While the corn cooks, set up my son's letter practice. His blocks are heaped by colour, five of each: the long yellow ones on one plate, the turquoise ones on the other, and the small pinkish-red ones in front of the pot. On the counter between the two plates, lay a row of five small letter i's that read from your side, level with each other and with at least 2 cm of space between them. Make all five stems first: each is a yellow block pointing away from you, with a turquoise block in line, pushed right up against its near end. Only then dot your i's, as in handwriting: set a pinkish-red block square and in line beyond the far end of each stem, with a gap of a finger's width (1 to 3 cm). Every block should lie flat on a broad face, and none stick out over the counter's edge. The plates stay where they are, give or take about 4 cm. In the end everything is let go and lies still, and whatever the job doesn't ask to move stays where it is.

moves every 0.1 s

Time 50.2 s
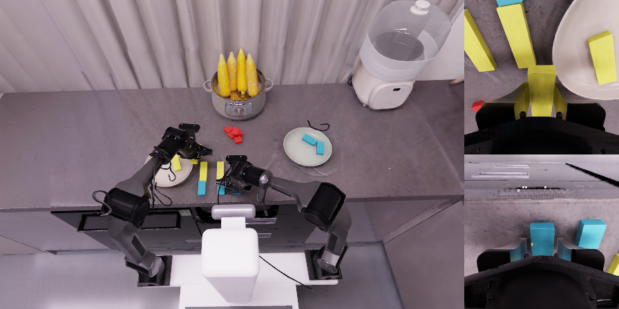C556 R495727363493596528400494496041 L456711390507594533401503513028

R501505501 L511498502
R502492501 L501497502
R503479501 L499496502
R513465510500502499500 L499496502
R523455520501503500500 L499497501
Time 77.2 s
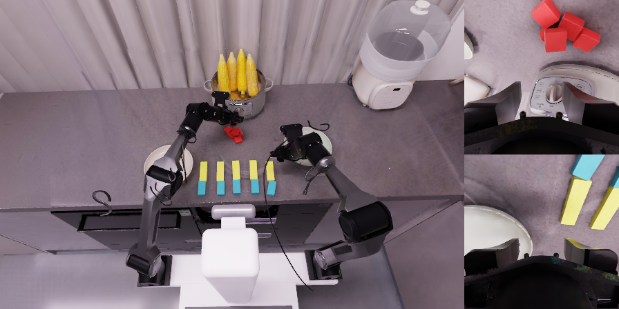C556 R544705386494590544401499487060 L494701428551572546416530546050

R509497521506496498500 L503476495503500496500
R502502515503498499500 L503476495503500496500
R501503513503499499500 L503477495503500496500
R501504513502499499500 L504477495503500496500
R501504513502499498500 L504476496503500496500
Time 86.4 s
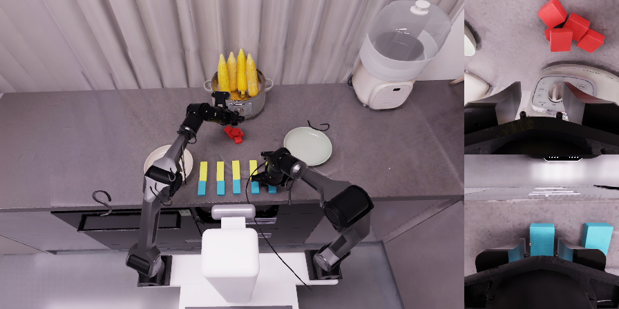C556 R529728364502600510400502500042 L495700427551572547416532543050

R497499502
R497488502
R497476502501501503500
R501460509508499505500
R507448515514497507500
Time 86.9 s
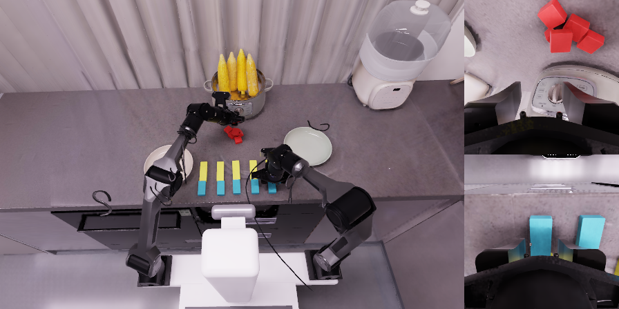C556 R529722365500599513400500499042 L495700427551572546416532543050

R517450531520495507500
R525458545522493505500
R531467553523491501518
R534469557524491499518
R530472549521492498509
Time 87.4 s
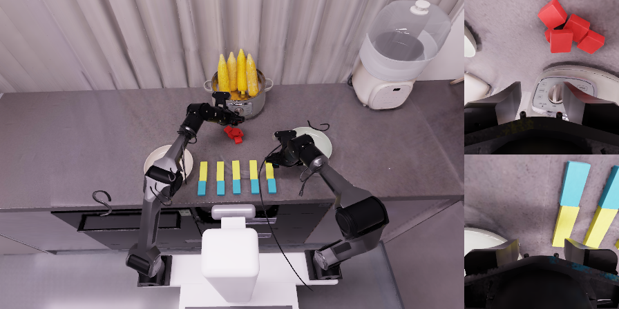C556 R541711381495594534401499489060 L496700427552572546416532543050

R525473541519494498500
R514479528514496499500
R505483519510498501500
R500485513508499502500
R498486512507500502500
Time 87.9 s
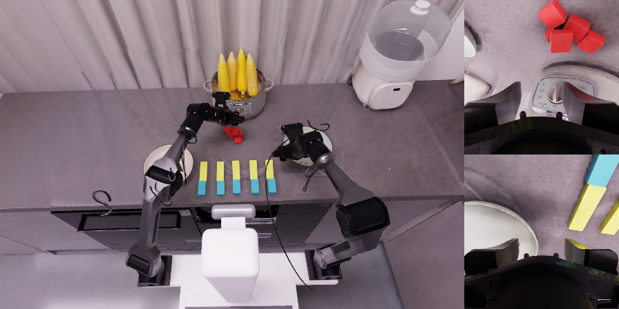C556 R546708387496591542401502484060 L496700427552572546416532543050

R498487511507500502500
R498487511507500503500
R498488511507500503500
R498488511507500502500
R497488510507500503500
R497488510507501503500
R497488510507501503500
R497488510507501503500
R497488510507500503500
R497488510507500503500
R497488510507501503500
R497488509506501503500
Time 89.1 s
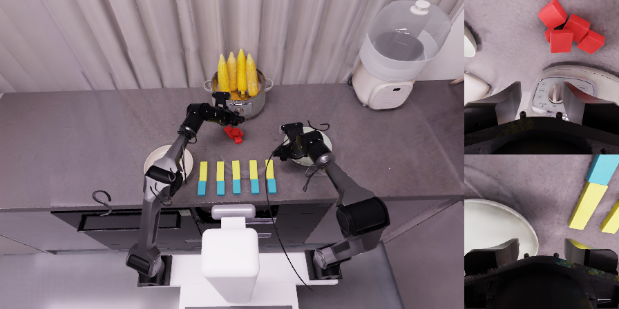C556 R546708388495590542401503484060 L496700427552572546416532543050

R497488509506501503500
R497488509506500503500
R497488509506501503500
R497488509506501503500
R497488509506501503500
R497488509506501503500
R497488509506501503500
R497488509506501503500
R497489509506500502500
R498491507505500502500
R499493504503500502500
R499495502
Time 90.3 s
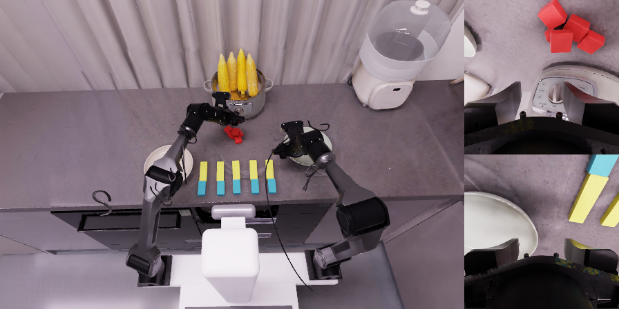C556 R546706390494589545401502484060 L496700427552572546416532543050

R499495502
R499495502
R499495502
R492500494499501502491
R484505487496503503491
R473513472489505504495
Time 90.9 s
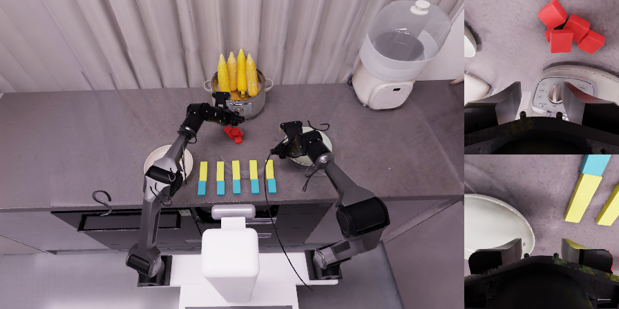C556 R543706388493590544401499486052 L496700427552572546416532543050

R467521458483507504500
R468527448479509502500
R470529443478510500500
R478526449480509498500
R485523456483508497500
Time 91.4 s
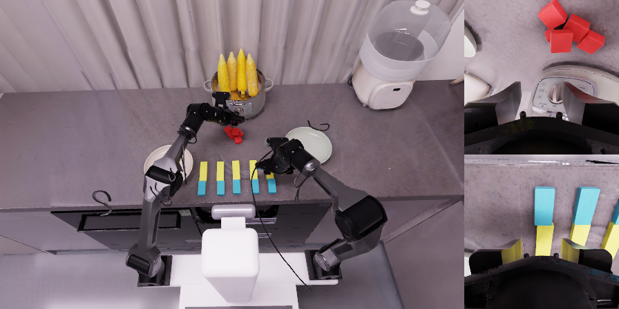C556 R530713370494597524400494498052 L496700427552572546416532543050

R494517471488505497500
R499513481491503497500
R502510488493501497500
R503509489494501497500
R503509490495500497500
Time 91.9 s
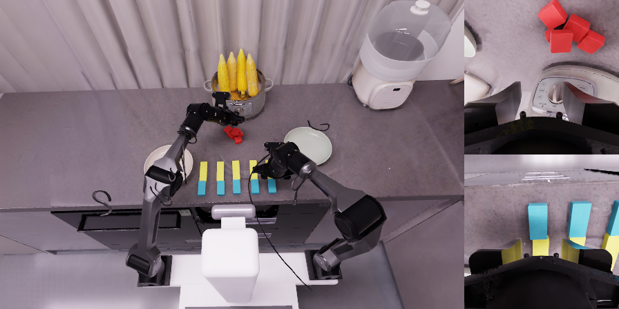C556 R528715366495598520400495501052 L496700427552572546416532543050

R503508490495500497500
R503508491495500497500
R504508491495500497500
R504508491495500497500
R504509491495500497500
R504508491495500497500
R504508491495500497500
R504508491495500497500
R504509491495500497500
R504509491495500497500
R503507492495500497500
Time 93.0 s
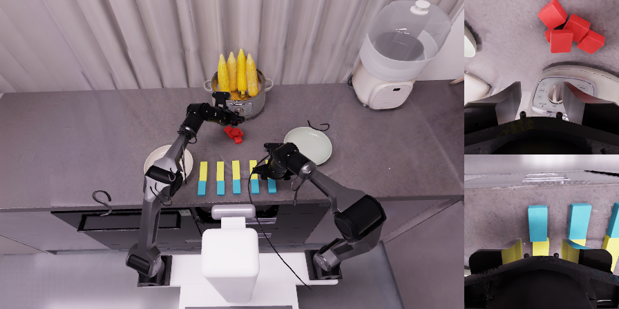C556 R528715366496598519400495501052 L496700427552572546416532543050

R503507493496500498500
R503506494496500498500
R503506494496500498500
R503506494496500498500
R503506494497500498500
R503505494497500498500
R502505494496500498500
R502505495497500498500
R503505495497500498500
R502505495497500498500
R502505495497500498500
R502505495497500498500
R502505495497500498500
R502505495497500498500
R504515493493500495500 L499500499500503499500
R506525491490499493500 L499500499499506498500
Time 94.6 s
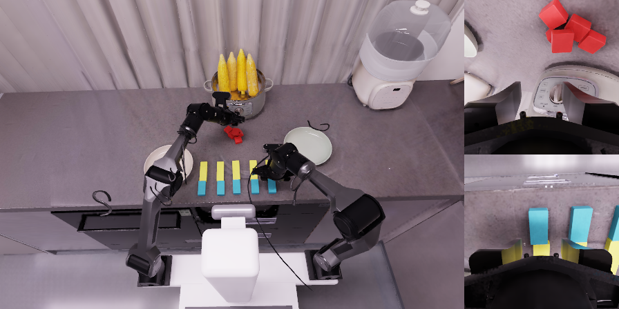C556 R529717365497599517400497501052 L496700426553572545417533545050

R507533490489499491500 L499501499499505498500
R508536489490499491500 L498501500
R507531490492499493500
R506526493495500495500
R505516495497500497460
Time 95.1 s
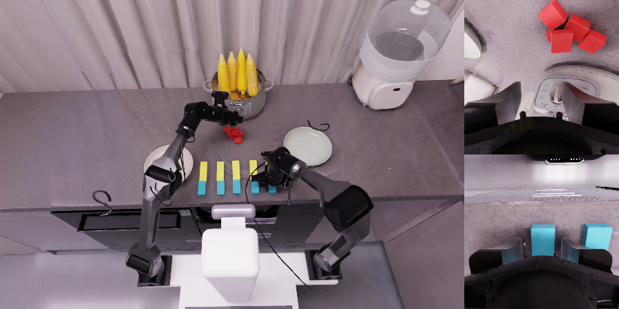C556 R530727363504600508400504501052 L495700427555571544419534547050

R504510496498500497460
R505506495498499497464
R506506494497499497474
R506506494497499497474
R506506494497500497474
R506506494497500497490
R506506494497500497490
R503503496498500498490
R499500497498500500490
R498502500498500501490
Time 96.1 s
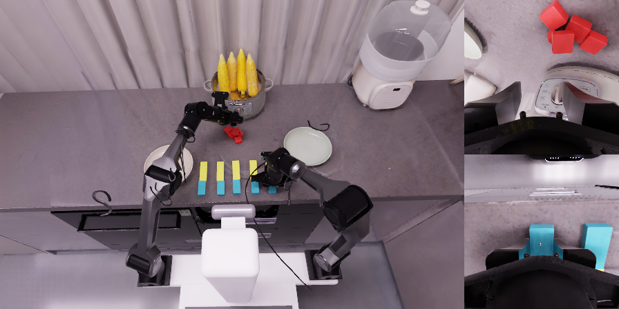C556 R529728363503600509400503501028 L495700426555571543419535547050

R496504502498500502490
R498504502498500502516
R500503500498500501516
R501503499498499500513
R501503498
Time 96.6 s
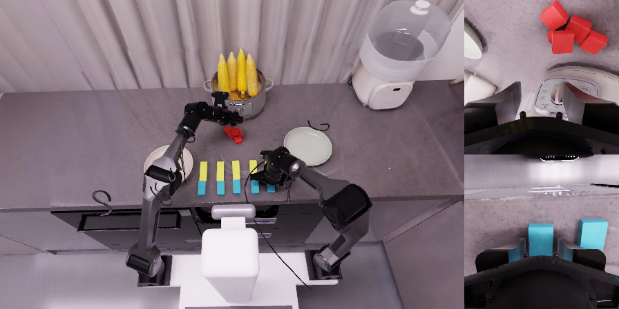C556 R528728365501600509400501502042 L495700426555571543419535547050

R502503498
R502503498
R502503497
R502503497
R502503497
R502491497
R502480497499500500500
R505464506507498502500
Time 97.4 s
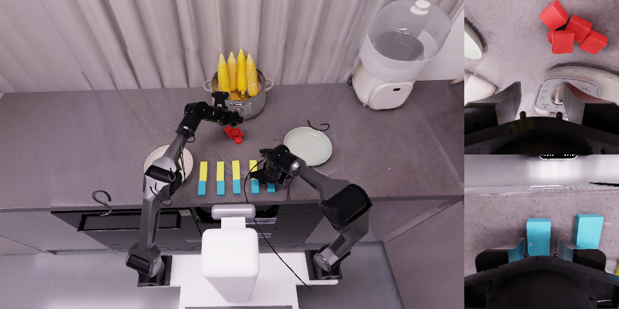C556 R527725366500599511400500501043 L495700426555571543419535547050

R510452513514497505500
R520453529519494505500
R529460542522491502500
R537468550522490498518
R540471552522490496518
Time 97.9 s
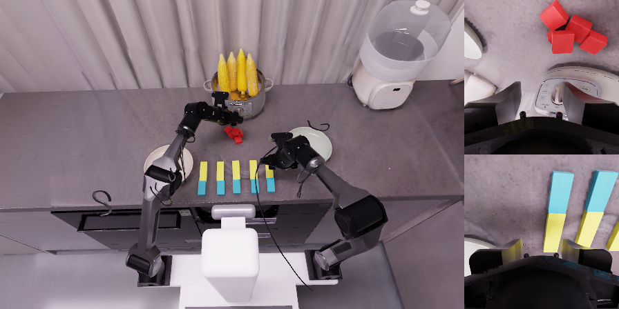C556 R537711379493594532400495493055 L495700426555571543419535547050

R535474543519491495509
R529477535517492495500
R517482522512495497500
R508486513508497499500
R502488508506498500500
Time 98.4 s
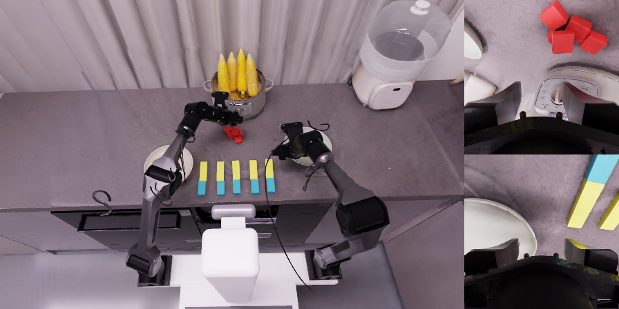C556 R545708389494590543401501485060 L495700426555571543419535547050

R500489506505499500500
R500489506505499501500
R500489506505500501500
R500489506505500501500
R499489506505500501500
R499489506505500501500
R499489506505500501500
R499490506505500501500
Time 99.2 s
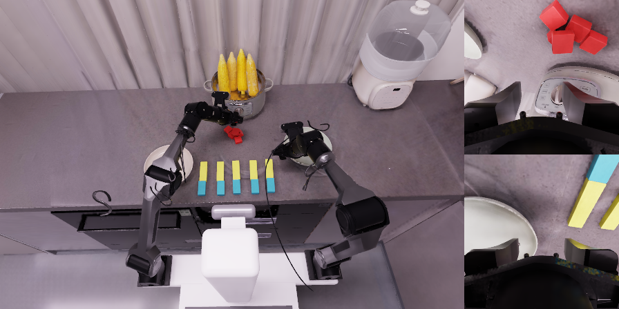C556 R546707389494590543401501485060 L495700426555571543419535547050

R499490505505500501500
R499491505504500501500
R499492504504500501500
R499493504504500500500
R500493504503500500500
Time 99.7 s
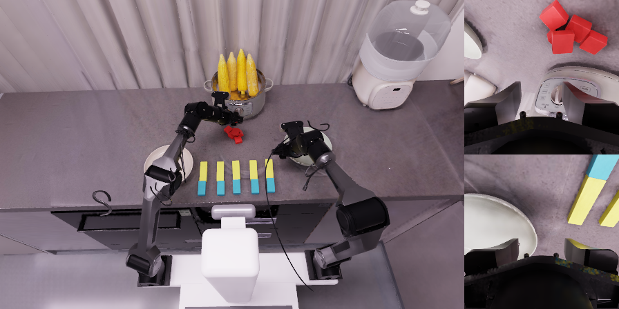C556 R546706389494589545401501485060 L495700426555571543419535547050

R500493503503500500500
R499494503503500501500
R499494503
R499494503
R499494503
R499494503
R499494503
R499495503
R500496502
R500497501
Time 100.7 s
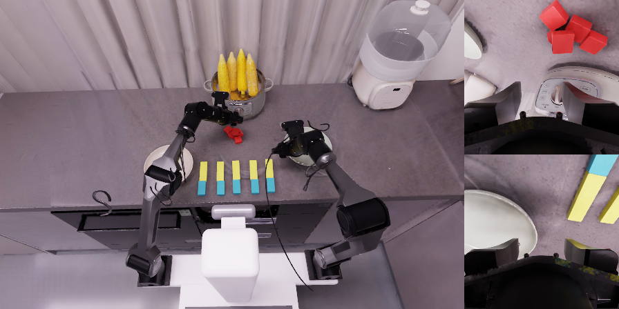C556 R545705390494588546401501484060 L495700426555571543419535547050

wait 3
L499515501498500501500
L499530502496501502500
L499546501493501503500
L499558501492500503500
L501549500494499502500
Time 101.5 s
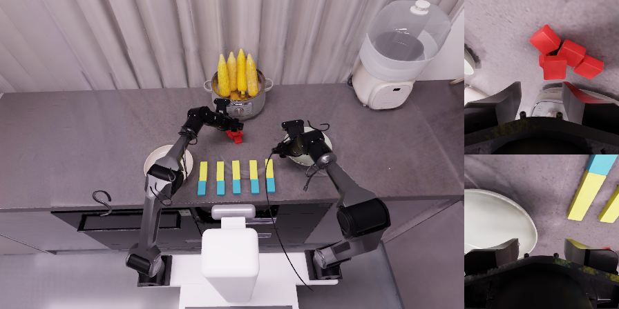C556 R545705390493588547401501484060 L496714426554576537419535546050

L503536499497499501500
L503518499500499500460
L502507499500500500460
L502502499500500500464
L501501498500500500472
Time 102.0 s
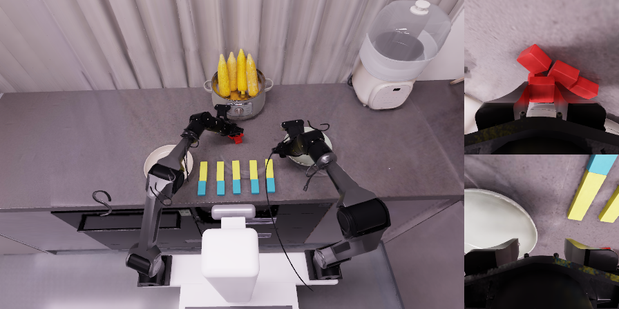C556 R545705390493588547401501485060 L495720426553576537418536545029

L501501498500500500472
L502501498500500500472
L502501498
L502501497
L498487499
L494472502501500500490
L492459502503500498490
L491456502505499498490
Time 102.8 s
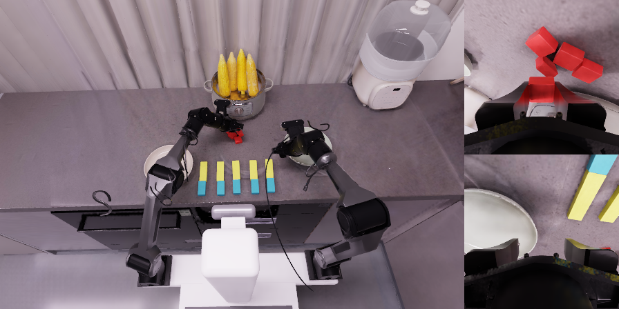C556 R545705390493588547401501485060 L495712427555574538419536547029

L492470501504499499490
L495480499
L497489499
L497493498
L498494498
L497494499
L497494499
L498494499
L498494499
L498494499
L498494499
L498494499
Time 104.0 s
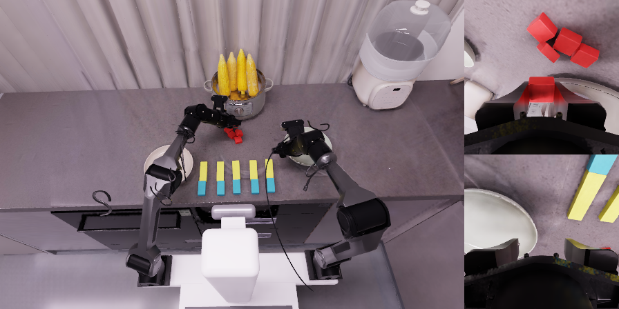C556 R545705390493588547401501485060 L494708428555573540419535547029

L498494499
L498495499
L499497499
hold
L500502500
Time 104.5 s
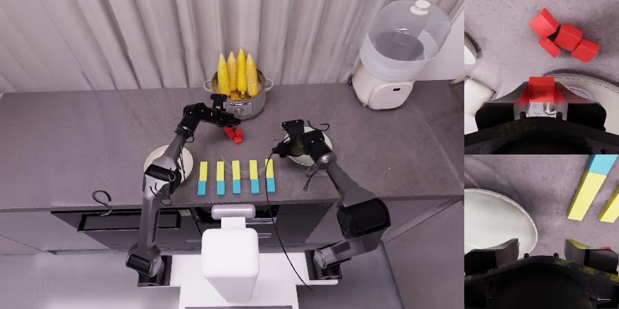C556 R545705390493588547401501485060 L493705428555572541419535547029

L500503500
L500503500
L500503500
L500503500
L500503500
L500503500
L500503500
L500503500
L490508493495496503490
L481512485491492507490
L463518472486485512490
L451521461483481516490
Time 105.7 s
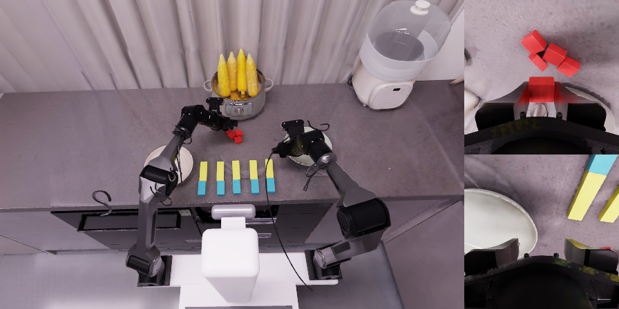C556 R545705390493588547401501485060 L486708422545581539412532535029

L444523454482478518490
L441524451483478520490
L442532452483480521490
L443540453483482523490
L459551466484489520490
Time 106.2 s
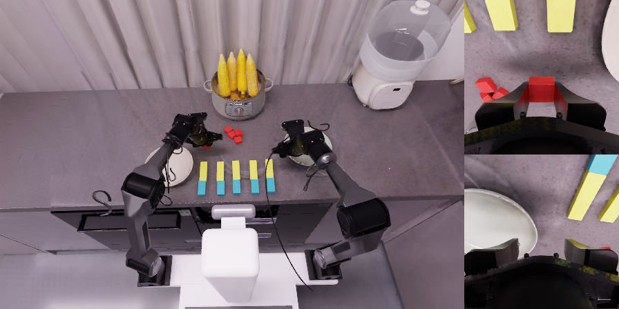C556 R545705390493588547401501485060 L466713405517594530401516504029

L473558478485496518490
L486551488489500512490
L491546491491502509490
L493535493493502507515
L494526495495502506515
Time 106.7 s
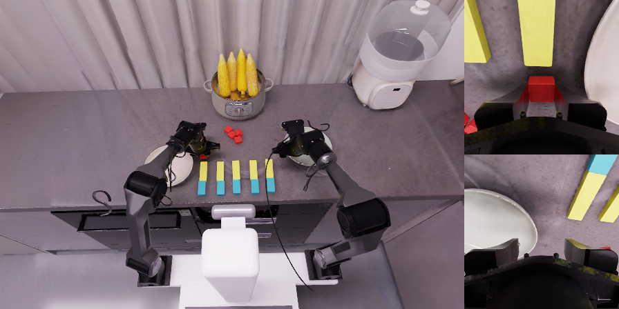C556 R545705390493588547401501485060 L461725400506598521400506499036

L494521495496502506512
L494521495496502506500
L494521495495502506500
L494520495495501506500
L494519494495501506500
L493519494495502506500
L494519494495502506500
L493506495496501505500
L493492496497501505500
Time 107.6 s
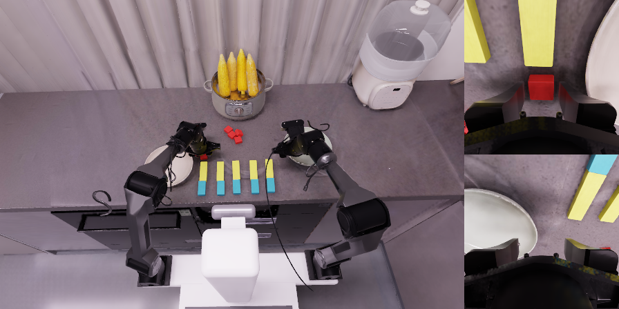C556 R545705390493588547401501485060 L461724400506597521400507498042

L499471502505499502500
L504453509512497499500
L519457525519492501500
L531467540523487505500
L544481548525483506510
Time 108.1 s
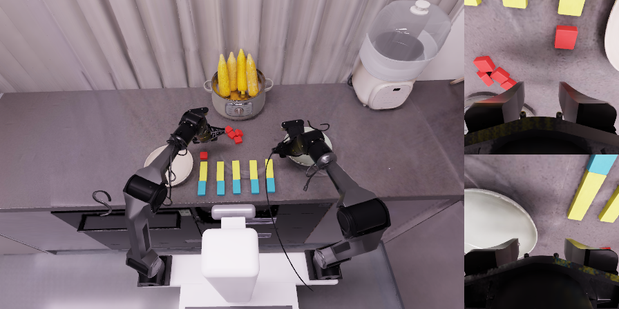C556 R545705390493588547401501485060 L469705409506589544401511490044

L550491549526481505510
L555495544527482502505
L558492539529484500500
L550489529527488498500
L541487521524491498500
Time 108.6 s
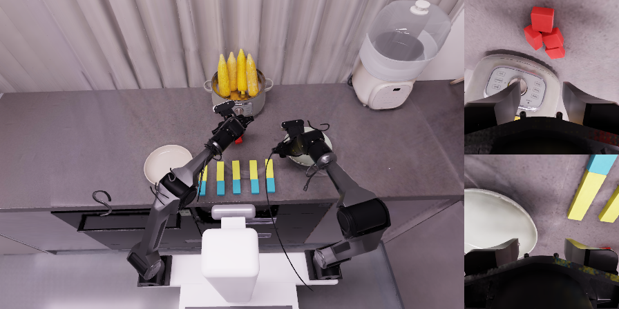C556 R545705390493588547401501485060 L494701422496571571406522473051

L522491515516495501500
L507493512510497504500
L497496509507499507500
L493497508506499508500
L491499508505499508500
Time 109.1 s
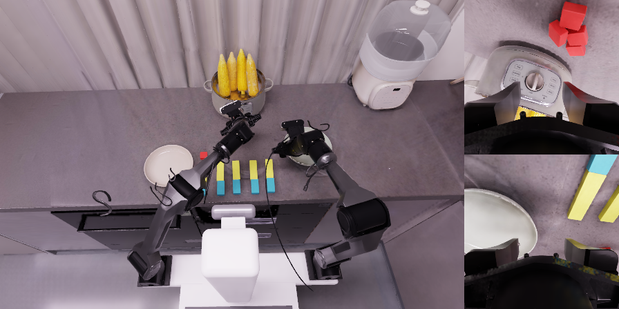C556 R545705390493588547401501485060 L500700424497565576408528472051

L492499507505499508500
L492499507505500508500
L492499507505500508500
L492500507504500508500
L492498507505500508500
L492497507505500508500
L492497507505499507500
L492498507505500508500
L492497507505500508500
L492497507505500508500
L492497507505500508500
L492497507505500507500
